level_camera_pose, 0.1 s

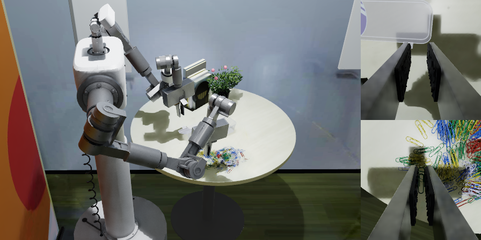R 126 1214 1500, -5 99 11, 90 0 43, 6. L 1 1156 1750, 7 99 9, -80 11 -59, 16. Camera 1297, 0 56 83, 100 0 0
R531803625495599511590500543006 L500789687507599509420511441016

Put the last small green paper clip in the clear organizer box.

R529796637490598518588500547002 L500789687507599509420511441015
